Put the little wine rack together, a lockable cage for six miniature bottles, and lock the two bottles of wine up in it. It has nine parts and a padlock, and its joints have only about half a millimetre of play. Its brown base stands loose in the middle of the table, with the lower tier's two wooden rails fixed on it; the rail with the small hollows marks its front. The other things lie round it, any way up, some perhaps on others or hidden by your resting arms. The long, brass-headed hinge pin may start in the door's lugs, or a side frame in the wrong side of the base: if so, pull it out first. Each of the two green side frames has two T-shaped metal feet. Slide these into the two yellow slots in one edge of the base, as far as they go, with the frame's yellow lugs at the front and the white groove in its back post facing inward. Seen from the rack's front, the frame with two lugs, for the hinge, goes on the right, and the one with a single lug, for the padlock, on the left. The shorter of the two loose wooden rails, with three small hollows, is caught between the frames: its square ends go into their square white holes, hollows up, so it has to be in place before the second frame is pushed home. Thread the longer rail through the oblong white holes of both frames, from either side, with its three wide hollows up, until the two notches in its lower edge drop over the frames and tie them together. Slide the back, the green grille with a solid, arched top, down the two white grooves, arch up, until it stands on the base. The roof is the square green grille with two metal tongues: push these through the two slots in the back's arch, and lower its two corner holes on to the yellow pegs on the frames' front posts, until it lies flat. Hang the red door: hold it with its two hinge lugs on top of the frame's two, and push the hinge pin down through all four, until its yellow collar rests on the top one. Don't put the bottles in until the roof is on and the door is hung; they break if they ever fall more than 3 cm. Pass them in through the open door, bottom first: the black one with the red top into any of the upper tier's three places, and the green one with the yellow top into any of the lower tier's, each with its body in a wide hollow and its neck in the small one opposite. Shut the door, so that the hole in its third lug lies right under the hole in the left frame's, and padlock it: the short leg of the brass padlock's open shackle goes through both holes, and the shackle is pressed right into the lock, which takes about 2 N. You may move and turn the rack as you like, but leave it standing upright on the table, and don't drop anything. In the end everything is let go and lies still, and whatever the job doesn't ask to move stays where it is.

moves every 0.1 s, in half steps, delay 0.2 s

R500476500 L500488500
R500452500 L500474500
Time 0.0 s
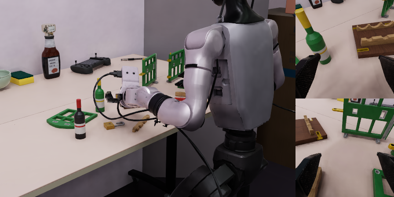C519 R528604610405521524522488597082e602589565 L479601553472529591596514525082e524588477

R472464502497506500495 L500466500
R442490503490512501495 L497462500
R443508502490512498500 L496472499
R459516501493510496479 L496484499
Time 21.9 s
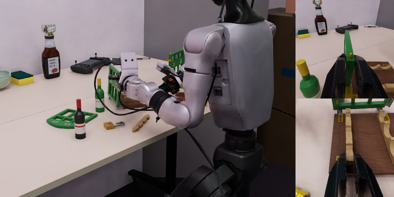C519 R503611576417550476471498596009e583588575 L477587565468501595595504532011e525592490

R507512499 L524502513501510496490
R507512499 L524502513503510494490
R507512499 L522502512503510494490
R507512499 L522502512503510494490
R507512499 L501502504500506492490
R507512499 L483502497502502490490
R507512499 L483502497503500489490
R507512499 L483502497504502487490
R507512499 L484500498505506485491
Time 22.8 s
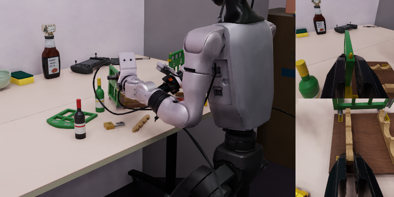C519 R503611576417550476471498596009e583588575 L476587566469502595595501531011e523592490

R507512499 L489500500503506486491
R507512499 L496498499503502492491
R507512499
R507512499
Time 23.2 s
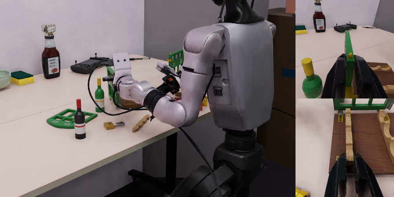C519 R503611576417550476471498596009e583588575 L474587565471503596595495529010e522592491

R507512499 L507498504
R507512499 L513498504
R507512499 L521498507503506497491
R507512499 L528498512501510496491
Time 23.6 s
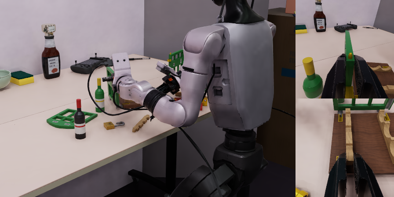C519 R503611576417550476471498596009e583588575 L474587565469502595595494531010e522592491

R507512499 L531500515501510496491
R507512499 L537500515501510496491
R507512499 L537500515503510497491
R507512499 L537500515501510496490
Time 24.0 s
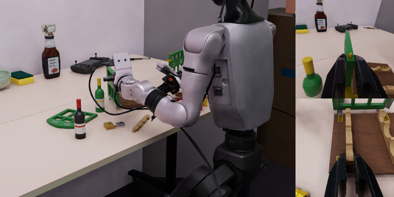C519 R503611576417550476471498596009e583588575 L475587565469502595595494531011e523592491

R507512499 L536502518501510496490
R507512499 L539502518501510496490
R507512499 L535502516501510496490
R507512499 L531502515501510496490
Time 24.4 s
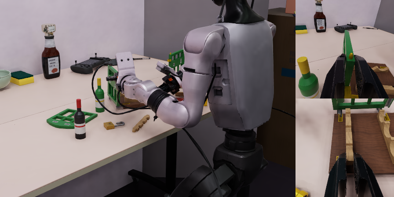C519 R503611576417550476471498596009e583588575 L477586565468502595595495532012e524592490

R507512499 L527504513501512496490
R507512499 L525504512501512496490
R507512499 L525504512501512496490
R507512499 L524504513500510494490
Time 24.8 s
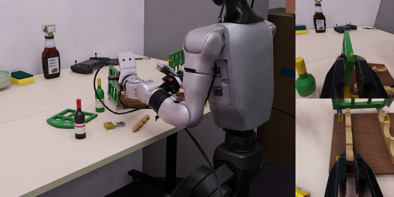C519 R503611576417550476471498596009e583588575 L477586566468502595595495532012e525592490

R507512499 L524504513500510494490
R507512499 L524504513500510494490
R507512499 L501502504503506492490
R507512499 L483502497503502489490
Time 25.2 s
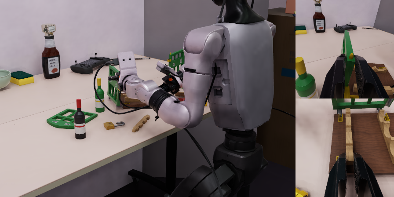C519 R503611576417550476471498596009e583588575 L477586566469502595595495532012e524592491

R507512499 L482502495504502490490
R507512499 L485500495504504487490
R507512499 L483500497506506486490
R507512499 L490500498504506490490
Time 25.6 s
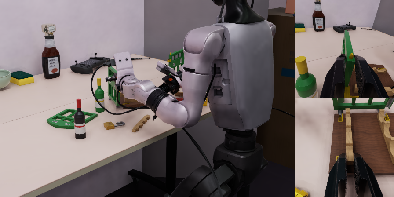C519 R503611576417550476471498596009e583588575 L475587565470502595595489530012e523592491

R507512499 L497500500503504494490
R507512499
R507512499
R507512499 L508500503
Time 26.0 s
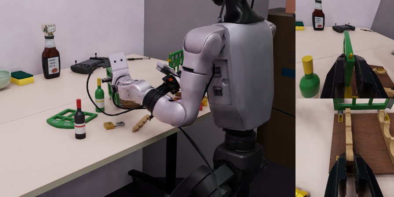C519 R503611576417550476471498596009e583588575 L474587565472502596595485528011e522592492

R507512499 L514500506
R507512499 L520500509501506496490
R507512499 L525502512501510496490
R507512499 L528502512501508496490
R507512499 L532502513501508496490
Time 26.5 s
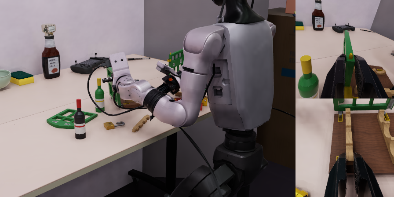C519 R503611576417550476471498596009e583588575 L474587565472501596595485528011e522592492

R507512499 L532502513501508496490
R506512500 L531502512501508496490
R507512499 L534502515500508497490
R507512499 L534502515500508497490
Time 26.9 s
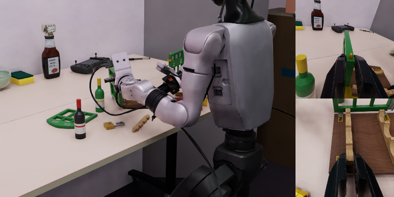C519 R503611576417550476471498596009e583588575 L476586566471501596595484528011e523592491

R507512499 L529502513500508497490
R506512500 L524502510500508497490
R506512500 L521502510500508497490
R507512499 L520504509500508497490
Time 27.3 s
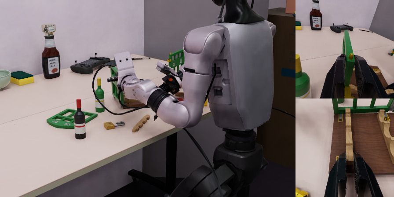C519 R503611576417550476471498596009e583588575 L478586566472501596595485528011e524592491

R507512499 L520504509501508496490
R507512499 L520502509501508496490
R507512499 L517502509500508497490
R507512499 L511504506
R507512499 L511504506
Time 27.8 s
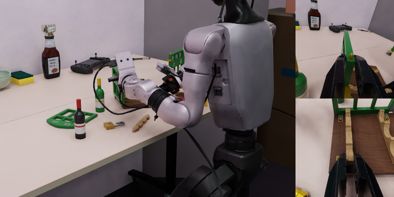C519 R503611576417550476471498596009e583588575 L479586567473501596595484527012e524592491

R506512500 L511504506
R507512499 L507504504
R507512499 L507504504
R507512499 L499504501499504499490
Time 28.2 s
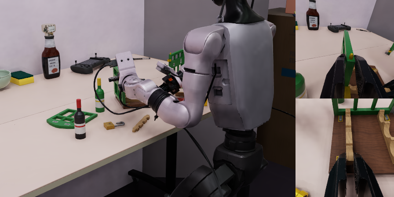C519 R503611576417550476471498596009e583588575 L479586567474501597595484526012e524592491

R507512499 L492502500497504500490
R507512499 L487502498497506500490
R507512499 L487502498
R507512499 L496502499
R508512500 L503502500
R508512500 L508502503
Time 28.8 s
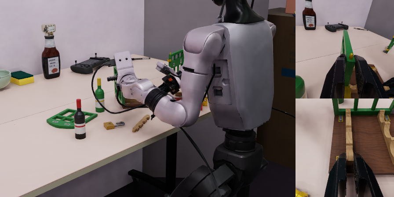C519 R502611576416550477472498596009e583588575 L479586567478502598596485522012e522592491

R507512499 L511502503
R507512499 L510502504
R507512499 L506502503
R507512499 L504502501
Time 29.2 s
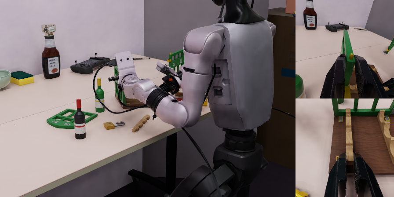C519 R502611576416550476472498596009e583588575 L480586567477502597596485523012e523592491

R507510499 L504502501
R507512499 L504502501
R507512499 L504502501
R507512499 L504502501
R507512499
R503506500499500499492 L500502500500498500514
R500500500499500501492 L496502499500498500510
R499496501499502501492 L487502496497492500506
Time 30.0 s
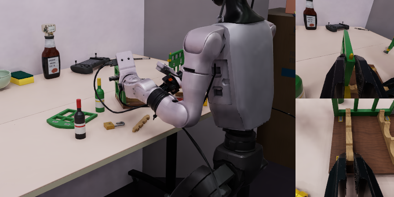C519 R502611576416550476472498596009e583588575 L481586568478502598596485522014e524592491

L482502493496492501500
L482500493497492503500
L485498493500494503500
L485498493500492503500
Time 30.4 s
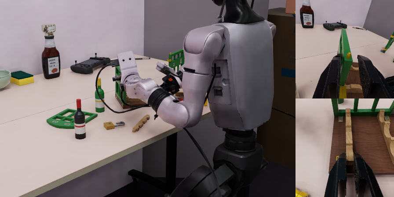C519 R502611576416550477472498596009e583588575 L482587568478503598596484522021e524592492

L483498494500492503500
R499498501500500503514 L486500494500494503500
R499500501500500503510 L490500496
R497496503501500504506 L494500497
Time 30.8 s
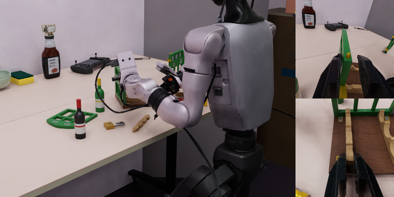C519 R503611576417550476472499596011e583588574 L481586568476502597596484524021e524592492

R497496506
R499496504
R497496503
hold
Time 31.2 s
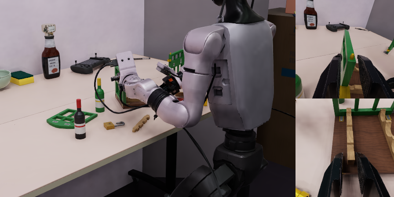C519 R503611576416549476472499596018e583588574 L480586568476502597596484524021e524592491

hold
hold
hold
hold
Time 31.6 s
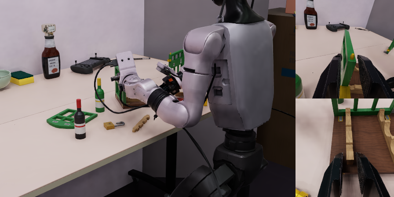C519 R502611576416549476472499596018e584588575 L480586567476502597596485524021e524592490

hold
R520486506 L506500475
R542476512 L512500449
R546474519499504501500 L519500445490504501500
R539474520497506503500 L522494457484508501500
R530482543497516506500 L520498469472514502500
R530488563497526508500 L520506475465516501500
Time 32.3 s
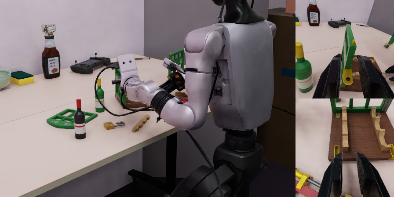C519 R509608581415549480475497597018e589587575 L482587559476509597596488525021e525591484

R518492547497520508500 L514508486475510500500
R519494554500522508500 L513510487479508498500
R523496564500526508500 L512510486476508498500
R524498568500528508500 L510510485475510500500
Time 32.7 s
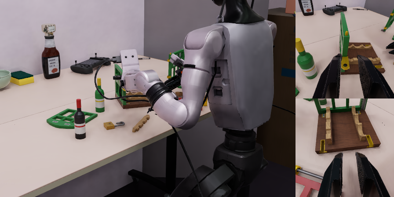C519 R513606589411545490487496599018e593587574 L485588555483525595598494519021e520587480

R524496571500528508506 L512512483472510500500
R527496574498530510506 L512514480470510501500
R526498567498528510500 L513512482473510501500
R527496571498530510506 L513514482472508500500
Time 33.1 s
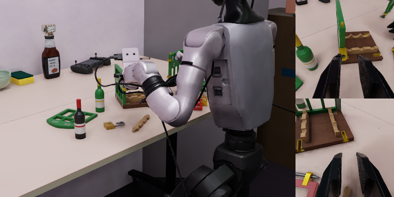C519 R518605602409540506505495600023e595587573 L486590553488541590599500513021e514584478

R527496574498530510506 L513516482470510498500
R527498568498528510500 L513518482472510500500
R526498570498530510500 L512520480470510498507
R527496574500532511500 L513518479469510499507
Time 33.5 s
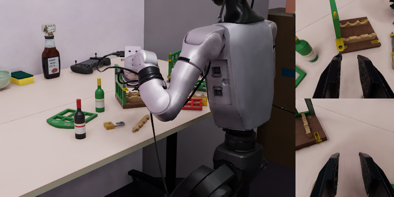C519 R522605615409535523522495597029e595587573 L488591550493556583600504506021e508580479

R526496570500528508500 L512518480470508498500
R527496571500528508500 L513520479469508499500
R528496575500530511500 L513522479466508499500e466460508
R527498568500528511500 L510520479469508499500e469460505
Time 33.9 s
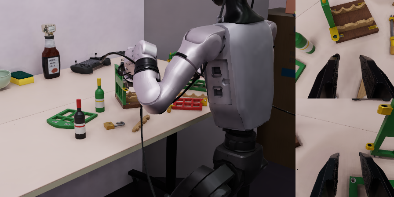C519 R526604627413530538539496592029e594588573 L490593547496569572600507499028e502575480

R518500539498518507500 L516526476466510497507
R508500514499506501500 L515528475462510498507
L512528469456510501505
L515532466452510499500
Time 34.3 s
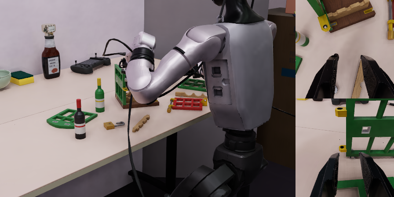C519 R530604635417526549550498586029e592587574 L492596544499582557599509489034e496567483

L520536464452512496500
L523536464452512496500
L519534465453510498500
L516530468459506498500
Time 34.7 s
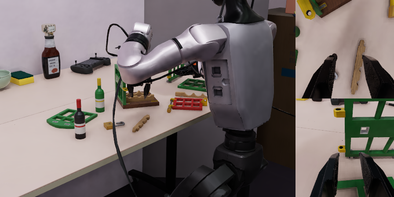C519 R530604635417527549550498586029e592587574 L495599539499594534597509477035e490557489

L513528471466504497500
L512522478472502497500
L507516485476502498500
L507514485479500498500
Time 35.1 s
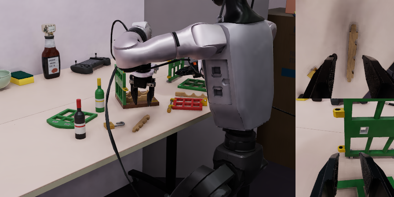C519 R530603635417527549550498586029e592587575 L497603535499599514595505469035e488551496

L506514486480500500500
L506510489483500500500
L501504496490498498500
hold
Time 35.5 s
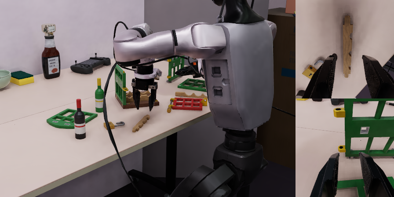C519 R530604635417527549550498586029e592587575 L498606532498600501594502465035e487550500

L497498503
L496496507
L496496507
L496498507
